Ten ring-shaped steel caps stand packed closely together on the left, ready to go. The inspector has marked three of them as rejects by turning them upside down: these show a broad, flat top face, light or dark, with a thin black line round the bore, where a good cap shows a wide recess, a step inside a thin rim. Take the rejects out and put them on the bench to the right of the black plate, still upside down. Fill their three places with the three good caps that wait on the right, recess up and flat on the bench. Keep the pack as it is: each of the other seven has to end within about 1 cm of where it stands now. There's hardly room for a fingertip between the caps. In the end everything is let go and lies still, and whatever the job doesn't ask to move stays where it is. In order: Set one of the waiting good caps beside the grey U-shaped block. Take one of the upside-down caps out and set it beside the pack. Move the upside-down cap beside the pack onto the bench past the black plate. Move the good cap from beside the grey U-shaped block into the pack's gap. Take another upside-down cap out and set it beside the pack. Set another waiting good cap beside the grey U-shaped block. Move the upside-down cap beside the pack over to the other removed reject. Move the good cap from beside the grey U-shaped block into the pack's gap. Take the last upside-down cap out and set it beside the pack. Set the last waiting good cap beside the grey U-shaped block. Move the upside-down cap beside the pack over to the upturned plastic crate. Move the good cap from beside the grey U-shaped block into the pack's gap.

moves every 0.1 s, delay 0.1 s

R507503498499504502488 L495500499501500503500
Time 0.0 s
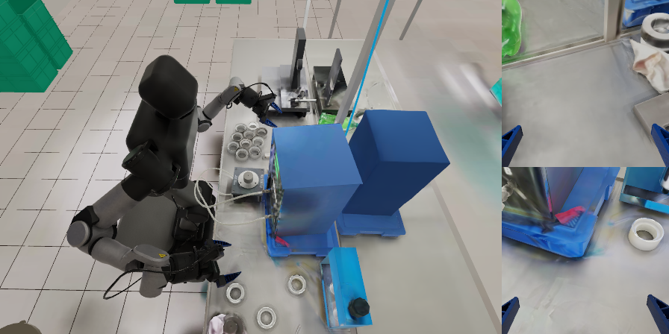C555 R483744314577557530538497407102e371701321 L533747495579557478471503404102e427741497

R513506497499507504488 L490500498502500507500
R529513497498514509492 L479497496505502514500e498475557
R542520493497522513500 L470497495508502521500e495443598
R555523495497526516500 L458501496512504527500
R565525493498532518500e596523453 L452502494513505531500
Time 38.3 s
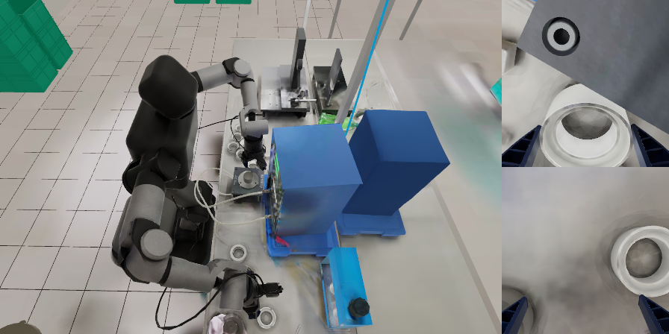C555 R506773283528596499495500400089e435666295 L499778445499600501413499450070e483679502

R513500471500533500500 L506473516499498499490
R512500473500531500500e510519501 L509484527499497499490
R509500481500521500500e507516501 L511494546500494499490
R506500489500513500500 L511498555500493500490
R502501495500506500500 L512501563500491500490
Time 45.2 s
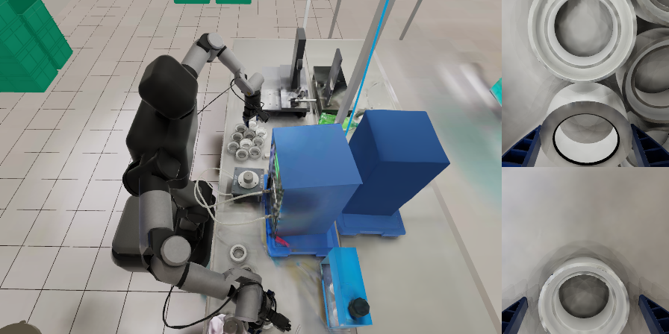C555 R513783270524596486450500413089e443680297 L497777517499600500429500430067e448669535

R502502499500500500490 L502469495
R501499500500500500460 L497476481499501499490
R501498501500500500460 L492485469499502499490
R501491501500500500460 L484494452500505499490
R501484500500500500460 L481497444500505499490
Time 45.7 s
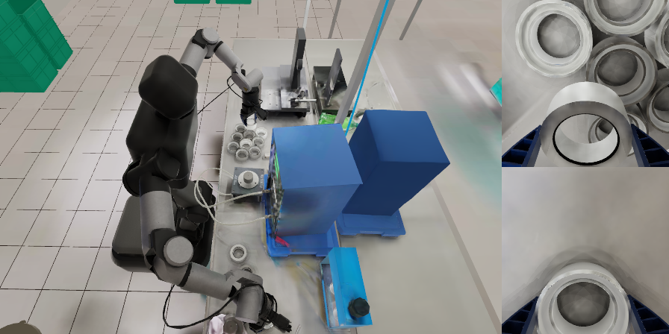C555 R513784270523596487450500413068e443680298 L493768506500600501428500430067e448666535

R502464499499500499460 L477499436499506500490
R503449501499499499490 L478499437500506499490e524518491
R501447512499491497490 L478499436499507499490e530523486
R496454523499484497490 L477500435499506500490
R487469538499474497490 L477500436499506500490
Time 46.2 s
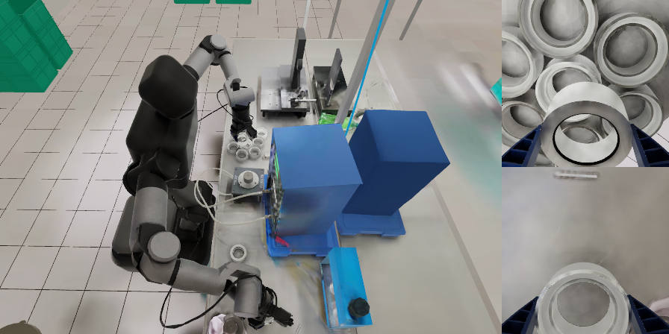C555 R511764275526596489460500408068e437666296 L481768475499600501423500436067e460673528

R484478546499469496490 L478499434499507499490
R479483552499467497490 L480499442499506499490
R478483551499466497490 L482500448499506499490
R479483552500466496490 L489511466500504499490
R480484552500467496490 L493522479500503500490e516508473
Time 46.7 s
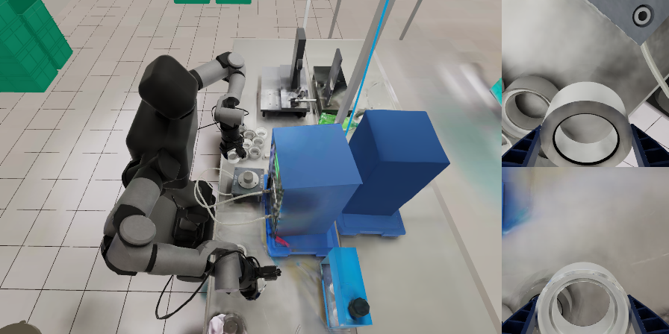C555 R502755301534594507520500402068e427649298 L472770448500600499418500443067e477683512

R480484552501467497490e491474512 L497528494e509505485
R481482553502466496490e492479510 L501527498
R481483552501466497490 L501520501
R481483554502466497490 L499514500
R485484560503468496490 L500507499500500500514
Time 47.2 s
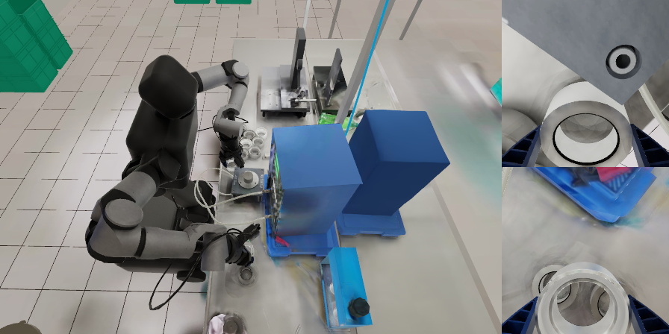C555 R491748329527591530574501433068e423641302 L471782446500600500418500443067e480687506

R487485562503471497490 L501503499500500500509
R492487567503474498490 L501501499499500500507e503493496
R496489569503478498490 L501501499e503492496
R499491570503483498490 L501491501
R501492570503485498490 L500483500
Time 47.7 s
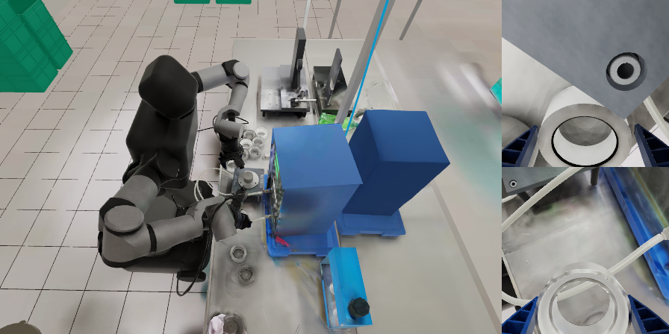C555 R485743363512590543595501469068e432653300 L471781446499600500418499443076e480684507

R502492572503486497490 L504477505
R503492573504486497490 L507476511500499499500
R503491574504486498490e563574517 L514483530500497499500
R503492573503487498490e566564532 L519491546500496499500
R507492574503489498490 L523494560500493499500
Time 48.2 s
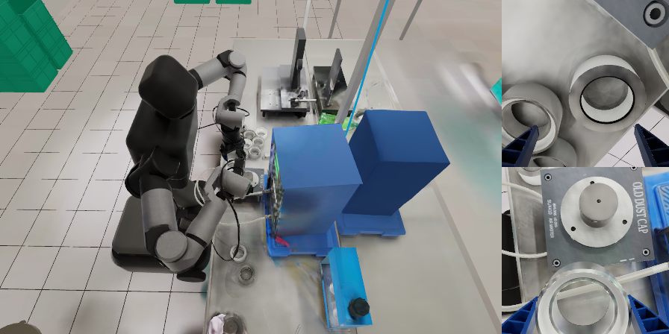C555 R486742394505588547599501488068e455677305 L476773458500600500419500441076e473677516

R509494571501490499490 L522495564500493500500
R514497569498493499490 L525495566500492500500
R518498567496495499490 L525495566500491500500
R522501566495496499490e544487573 L524495562500492499500
R525505564493498500490e534480575 L522495558500493499500
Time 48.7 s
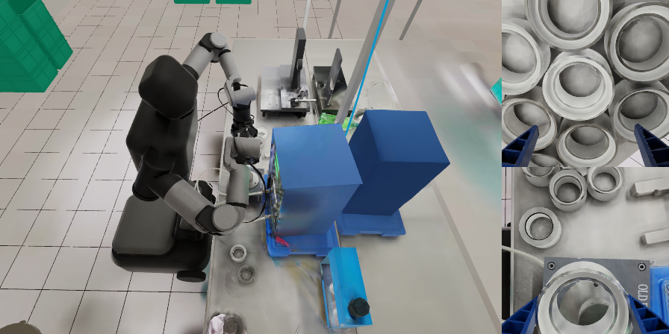C555 R492742428500590543600501499068e480688335 L487770490500600500425500434076e454667532

R524518553492500499490 L515497540500494500500
R519529544492500499490 L511498526500495500500
R511547526492500500490 L505499510
R506558515493500500490e500512533 L503500503
R501563505495500501490e497517520
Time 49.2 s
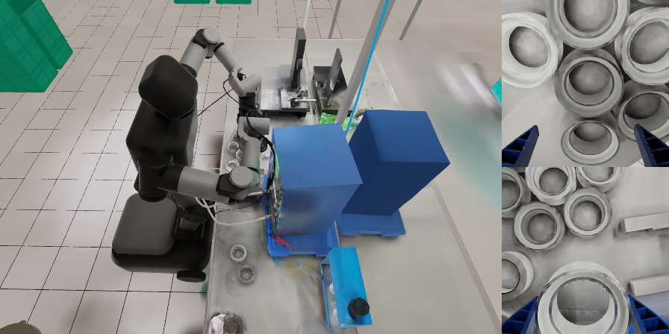C555 R500760446500595531600500499068e487689361 L491769503499600501429500430076e447664535

R501561500496500500490
R500548499
R498535500
R500520502
R501514501
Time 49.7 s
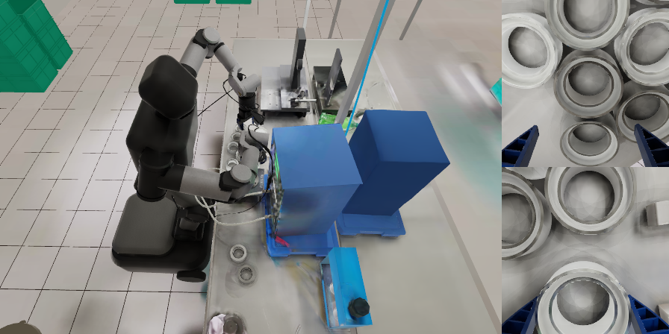C555 R500782446500596527600500499068e485697367 L491769502500600500429500429076e447664535

R501506501500500499522
R501502501500500499522
R500500502501500500519
hold
hold
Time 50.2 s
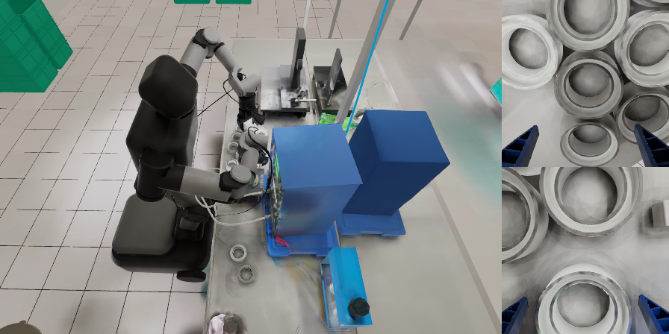C555 R500784447500596528600500499089e485698367 L491769502500600500429500429076e447664535

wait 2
R501494500
R501488500
R500477500
R498470500
R488476499
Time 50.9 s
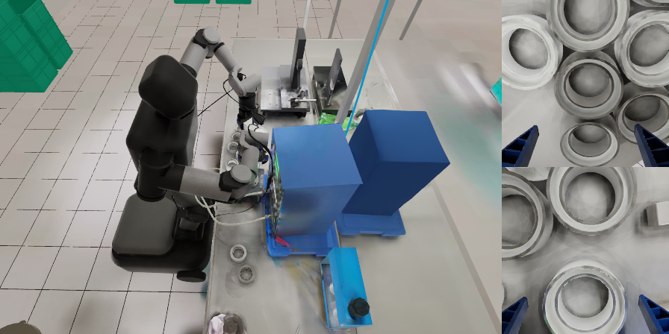C555 R499775447500596528600500499089e486695365 L491769502500600500429500429076e447664535

R479486498
R462495496
R451498494
R447500494
R452500494
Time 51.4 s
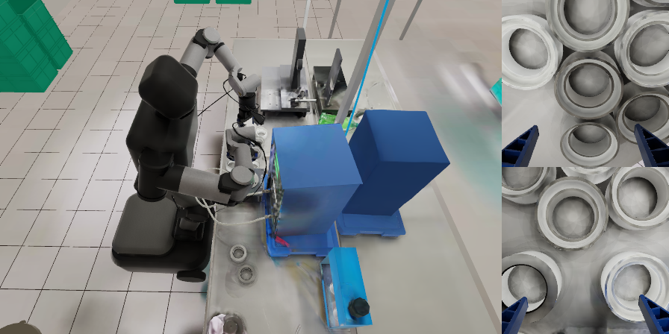C555 R481772445501596528600500498089e486693363 L491769502500600500429500429076e447664535

R466500496e502494503
R478501497e503491504
R492500498
R498500498
hold
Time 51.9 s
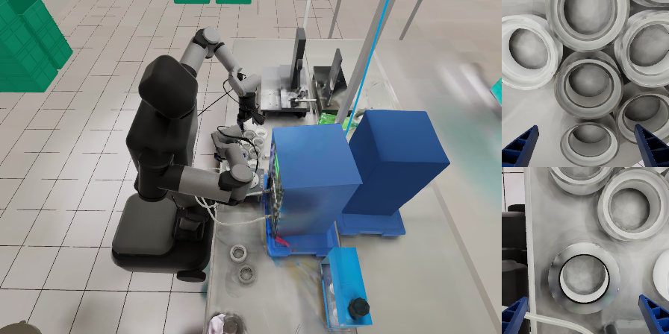C555 R471772444500596528600500499089e487692363 L491769502500600500429500429076e447664535

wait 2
R501507503
R501513506
R499521508
R499526509
R498523507
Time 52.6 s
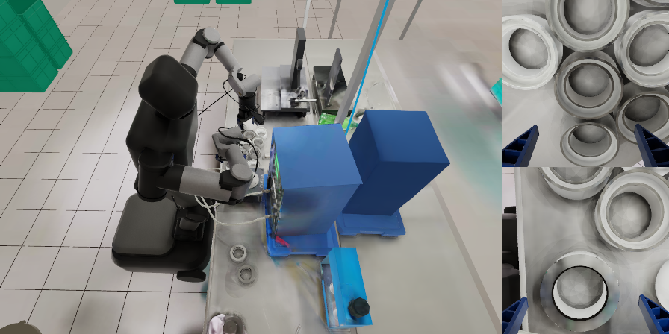C555 R472779447501596529600500499089e486695365 L491769502500600500429500429076e447664535

R498518505
R499509502499499500490
R499504500499499500490
R499501500500500500460
R499500500500500500460
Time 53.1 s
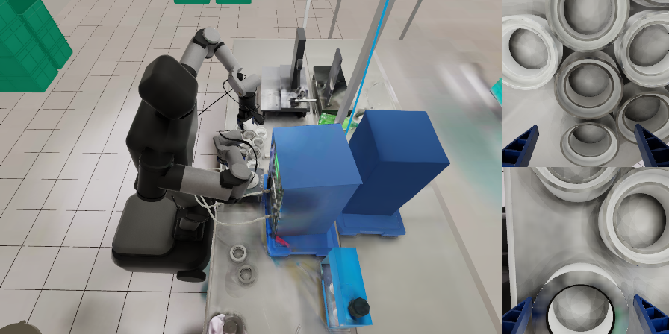C555 R472784448500596528600500499068e485698368 L491769502500600500429500429076e447664535

R499492500500500500460
R499485500501500500460
R501465503503500500460
R501450502504500500490
R503437503505500499490
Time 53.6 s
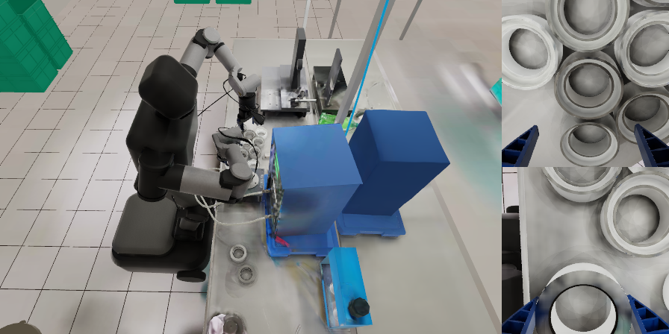C555 R471773447499596529600501499068e486692364 L491769502500600500429500429076e447664535

R503432501505500499490
R507437491507499499490 L501500493500501500500
R510445479508500498490 L502501485500502500500
R515462460508501498490e492474437 L505503467500505500500
R517473449508500499490e480481423 L508505452500507499500
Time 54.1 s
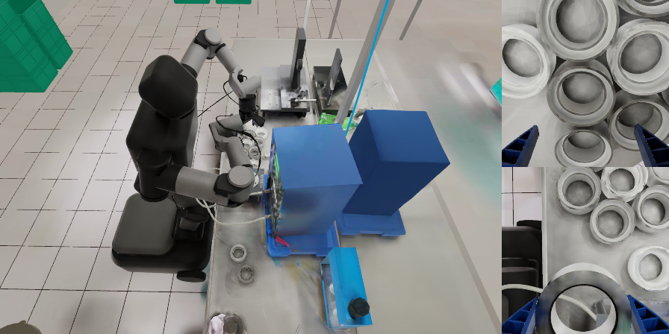C555 R474745439500592540600500500068e485680347 L492770496499600500428500431076e453666531

R519486438507502499490 L510505439499510499500
R517492437507503500490 L510506436500510500500
R513496434505505500490 L511506434500510500500
R513497434503508500490 L511506433500510499500e540526460
R509499433501510500490e436485449 L511505438500509499500e533525459
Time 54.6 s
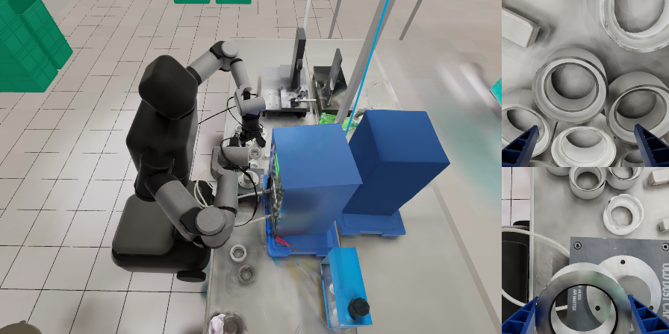C555 R481741407502588548600500496068e465671313 L497773464500600501418501443076e472674518

R508501433500511500490e434479459 L508506442499508500500
R505503433499512500490 L506504461500505500500
R505503432498513500490 L505502475500503500500
R504503431498513500490 L504500490
R505503430497514501490 L502499496
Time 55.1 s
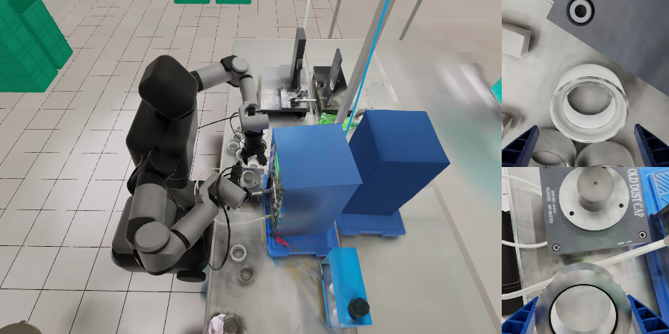C555 R484742374511588547598500478068e437657298 L500775446500600500413500450076e482681504

R507506429496515501490
R509508431497514501490 Le501491498
R517514434496514502490 Le502490498
R524519437495514502490 L501500502
R532525446495512502490e517520494
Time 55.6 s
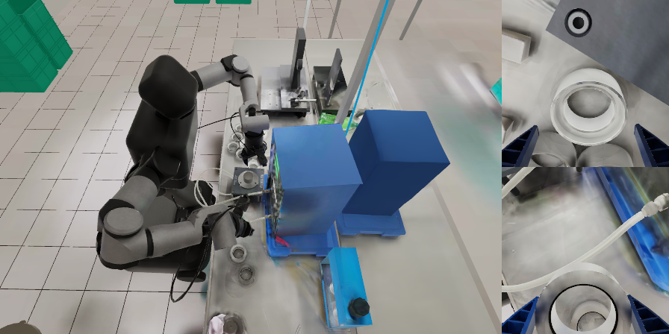C555 R491747341519591537590500456068e426649299 L500775446500600500413500451076e483679502

R536530452495511503490
R541532459496510503490
R544533461496510503490
R544531465496510502490
R543529467496509502490e530552504
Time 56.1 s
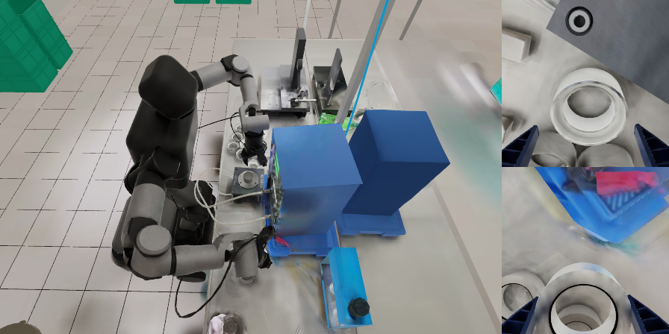C555 R510764319518595525580500440068e438666297 L500775446500600500413500451076e483679502

R530532477497506502490e523548506 Le501493498
R519536488500506501490 Le501493498
R507534496
R503529498
R501520500
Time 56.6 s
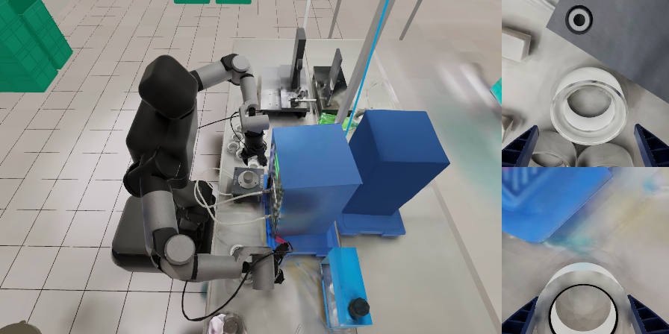C555 R519780312518596521576500435068e447683299 L500775446500600500413500450076e483677502

R501515500
R502507500500500499522
R501503500500500499522
R501500500500500500519
hold
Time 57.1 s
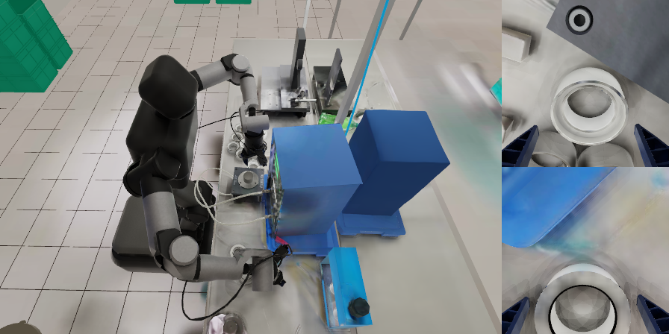C555 R519784312518596521576500435089e448686300 L500775446500600500413500451076e483677502

hold
hold
hold
R500494500 L500504498
R500489500 L500508497
R500473499 L500514498
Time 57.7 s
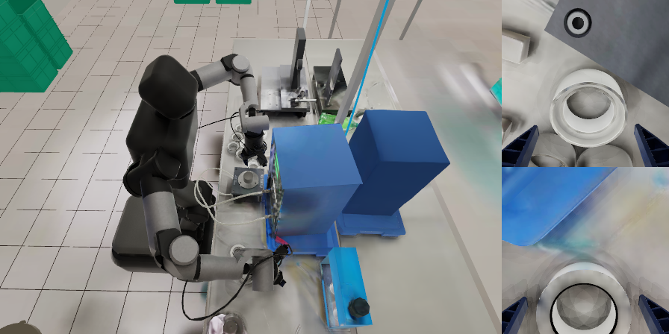C555 R519782312518596521576500435089e448683300 L500776445500600500413500451076e483678501

R500461499 L500517500
R497449493 L499515501
R493444489 L499512500
R491448486 L500507500
R492454487 L500504500
